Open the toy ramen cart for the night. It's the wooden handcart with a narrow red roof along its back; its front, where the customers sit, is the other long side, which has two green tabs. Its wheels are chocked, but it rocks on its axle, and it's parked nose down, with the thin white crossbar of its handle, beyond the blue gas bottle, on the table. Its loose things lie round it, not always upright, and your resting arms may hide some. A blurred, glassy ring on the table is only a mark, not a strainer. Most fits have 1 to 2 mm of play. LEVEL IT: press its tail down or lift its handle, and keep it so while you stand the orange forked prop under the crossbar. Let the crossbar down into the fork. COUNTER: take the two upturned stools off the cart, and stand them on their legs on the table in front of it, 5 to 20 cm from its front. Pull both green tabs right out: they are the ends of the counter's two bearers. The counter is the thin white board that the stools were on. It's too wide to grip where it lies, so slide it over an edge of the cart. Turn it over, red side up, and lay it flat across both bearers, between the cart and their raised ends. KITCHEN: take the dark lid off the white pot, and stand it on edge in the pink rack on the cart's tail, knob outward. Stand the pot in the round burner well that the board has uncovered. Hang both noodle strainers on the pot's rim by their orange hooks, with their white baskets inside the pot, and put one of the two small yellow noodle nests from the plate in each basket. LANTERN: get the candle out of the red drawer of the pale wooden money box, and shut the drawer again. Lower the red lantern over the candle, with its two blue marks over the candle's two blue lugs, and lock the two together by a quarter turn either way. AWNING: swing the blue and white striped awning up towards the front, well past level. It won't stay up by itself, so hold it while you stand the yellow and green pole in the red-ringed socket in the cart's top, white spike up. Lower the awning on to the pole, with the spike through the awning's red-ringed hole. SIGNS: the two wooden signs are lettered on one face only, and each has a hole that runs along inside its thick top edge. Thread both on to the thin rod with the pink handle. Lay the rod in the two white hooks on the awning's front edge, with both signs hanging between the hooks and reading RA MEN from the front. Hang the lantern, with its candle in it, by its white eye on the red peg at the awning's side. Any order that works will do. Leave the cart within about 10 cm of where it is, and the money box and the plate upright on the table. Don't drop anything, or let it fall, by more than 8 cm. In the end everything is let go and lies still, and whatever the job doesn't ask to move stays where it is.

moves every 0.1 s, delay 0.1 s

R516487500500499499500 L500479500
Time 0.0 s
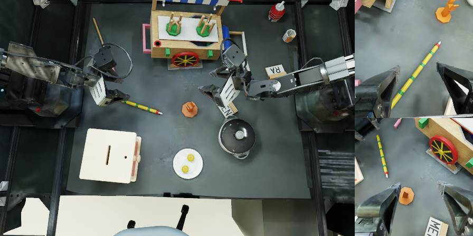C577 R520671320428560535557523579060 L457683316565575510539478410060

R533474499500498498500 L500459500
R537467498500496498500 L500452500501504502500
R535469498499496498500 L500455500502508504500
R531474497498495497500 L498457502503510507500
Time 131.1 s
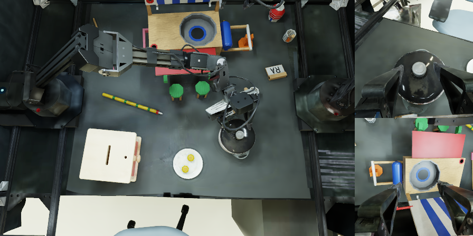C577 R536636358480595474404476488059 L548681281540551423410503456049

L500514495
L500511497
L500511498
L499512497
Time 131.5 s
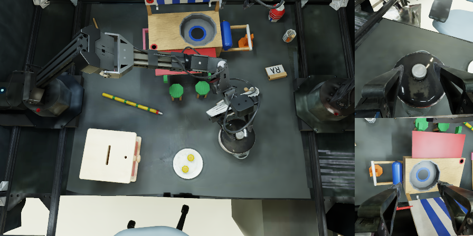C577 R536636358480595474404476488059 L549682280540550423410503456049

L499512497
L499508498
L499505498
L500503499
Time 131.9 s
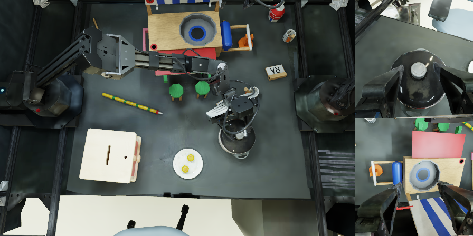C577 R536636358480595474404476488059 L548684280539551423410501456049

hold
hold
hold
L500500501500500500466
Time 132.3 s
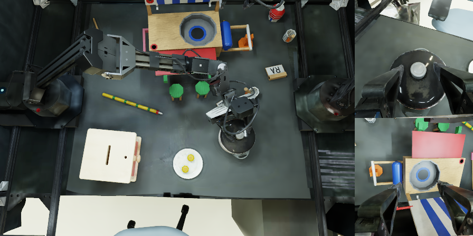C577 R536636358480595474404476488059 L549685280539551423410501456049

L500500500500500500466
L500500500500500500479
L500500500500500500490
L500500500500500500490
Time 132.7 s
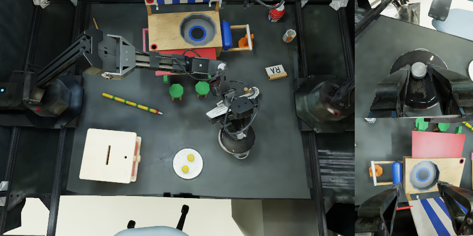C577 R536636358480595474404476488059 L549685280539551423410501456026

L500500500500500500490
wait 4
L500488500
L500475500
L486466508504504494490
L473457515509509487490
L464457523512511484490
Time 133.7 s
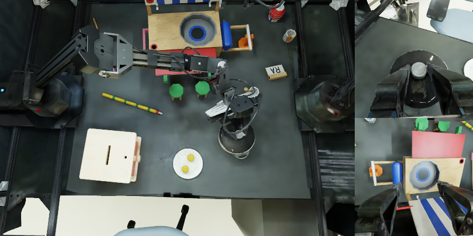C577 R536636358480595474404476488059 L545678280537552423408507461026

L461463529512510484490
L462471531511509486490
L464475529511508487490
L470482523509507491490
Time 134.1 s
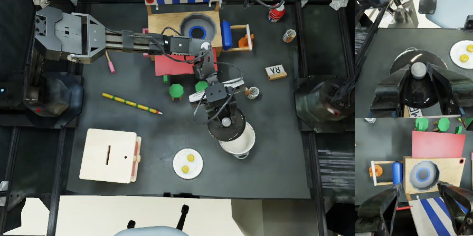C577 R536636358480595474404476488059 L533667289537556426408529475026

L469483522508507491490
L467485523509507490490
L470487523508506491490
L469489525508506491490
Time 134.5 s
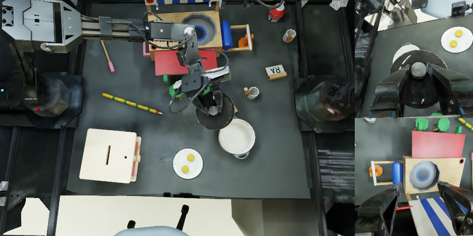C577 R536636358480595474404476488059 L523662296538559429410543488026

L467490525508507491490
L470491524507506492490
L468493525508507492490
L466494526509508491490
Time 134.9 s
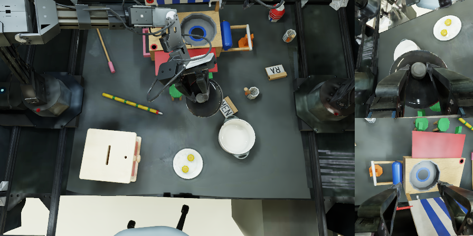C577 R536636358480595474404476488059 L514658303538561431416554501026

L468495525508506492490
L468498526507506492490
L467498527508507491490
L468500526507506492490
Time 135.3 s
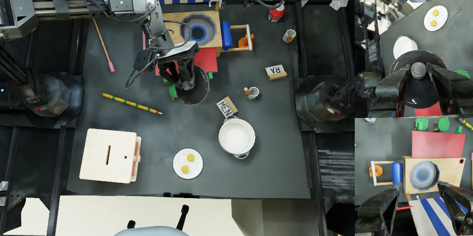C577 R536636358480595474404476488059 L505655311540563433423563514026

L468501527507506493490
L466503527508507492490
L468504526507506493490
L468506527507506493490
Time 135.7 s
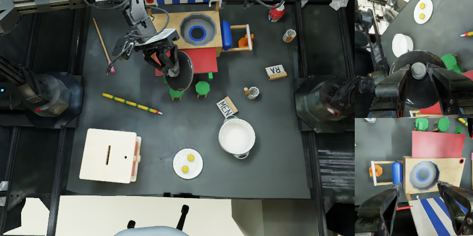C577 R536636358480595474404476488059 L495653321543565437436571529026

L467507527507507493490
L468507527507506493490
L468509528507506493490
L468510528507507493490
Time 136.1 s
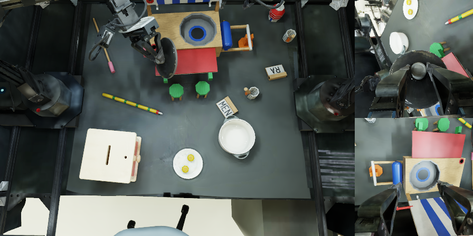C577 R536636358480595474404476488059 L486653330544566440446574541026

L469511526506506494490
L469512528506506494490
L469513528506507493490
L471514527505506493490
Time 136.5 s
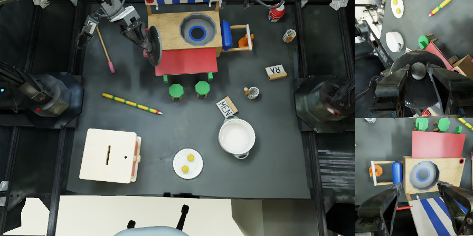C577 R536636358480595474404476488059 L476655341547567443462574556026

L472516528506506493490
L472518528506507493490
L475519525504506494490
L477522526504507494490
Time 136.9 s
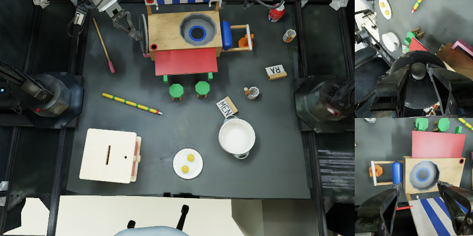C577 R536636358480595474404476488059 L469657351550567445475571566026

L479524526505508493490
L483521524505506494490
L493520520504504495490
L502519515503504495490
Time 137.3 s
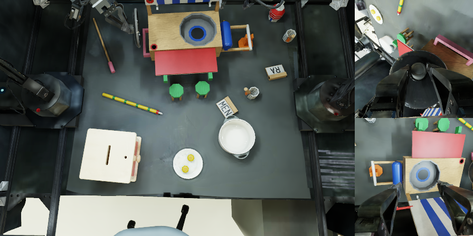C577 R536636358480595474404476488059 L464663360552567447490567574026

L505519512502504496490
L504516510502503497490
L504514509501502497490
L503512507501501498490
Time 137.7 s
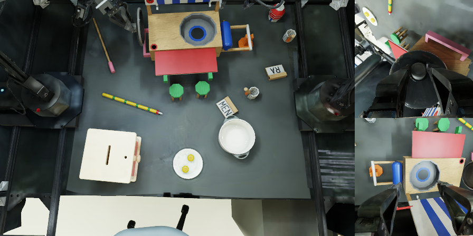C577 R536636358480595474404476488059 L466667363553566447498564577026

L501512504
L499512502
L499512500
L499513499
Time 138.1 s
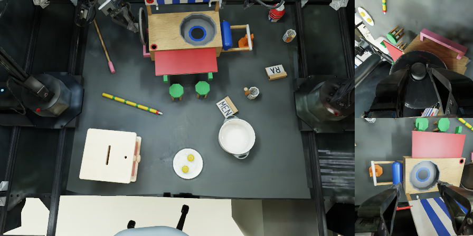C577 R536636358480595474404476488059 L467669365554566448499562578026

L498511498
L497509497497500501490
L497508496497500501490
L497507496497500502490
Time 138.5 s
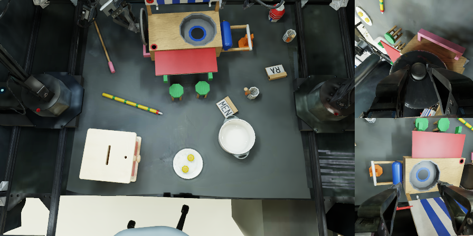C577 R536636358480595474404476488059 L468670366555566449499562578026

L496507496497500502490
L496507497497500502490
L497506497
L497504497
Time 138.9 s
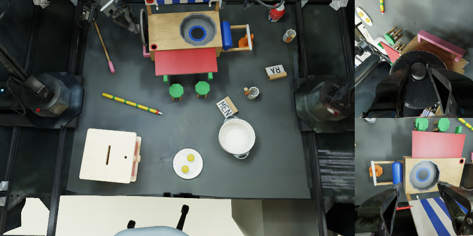C577 R536636358480595474404476488059 L468672365554566447498563577026

L498502498
hold
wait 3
L503502501
L507504501
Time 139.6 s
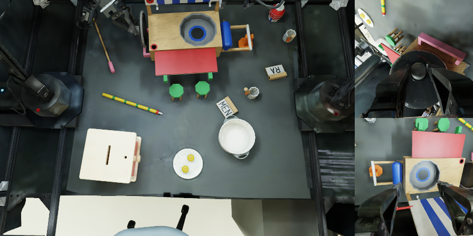C577 R536636358480595474404476488059 L467673364553566446498564577026

L507507500
L506507500
L504508500
L503510500
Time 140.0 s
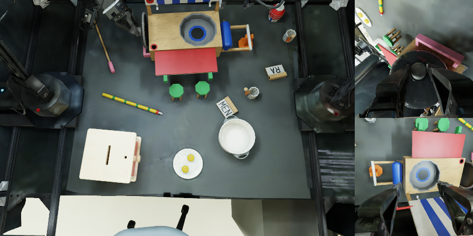C577 R536636358480595474404476488059 L468675365553566447497565576026

L502511499
L502510499
L502509499
L502506499
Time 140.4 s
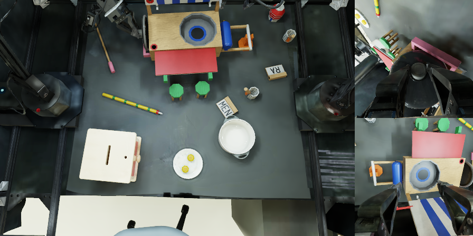C577 R536636358480595474404476488059 L468679365553566447497564576026

L502505499
L502506499
L502507499
L502504498
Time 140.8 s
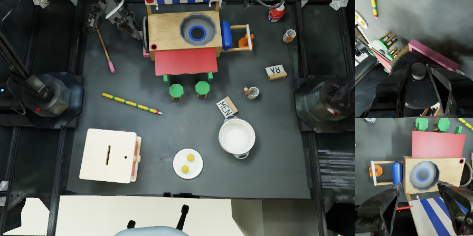C577 R536636358480595474404476488059 L468681365553566447497564576026

L502502498
L501502499
L501501499
hold
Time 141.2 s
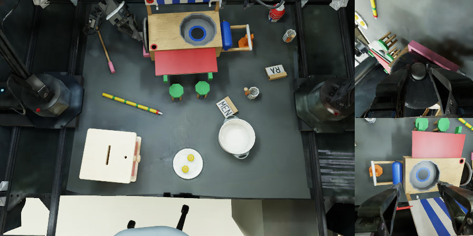C577 R536636358480595474404476488059 L468681365553565447497565576026

hold
hold
L501501500500500499514
L500500500500500499514
L500500500500500500510
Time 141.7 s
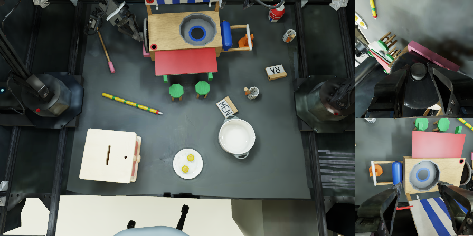C577 R536636358480595474404476488059 L469682365554565447498564577037

hold
hold
hold
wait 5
R500508488501503499467 L496494505
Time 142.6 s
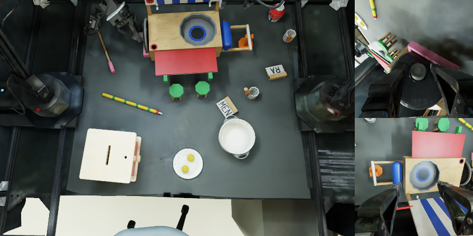C577 R536636358480595474404476488059 L469682365553566447498564577038

R500516475502506498467 L492488508
R500520467502507497480 L490484512
R500521465503507496500 L488482515
R502522465503507496500 L488482515
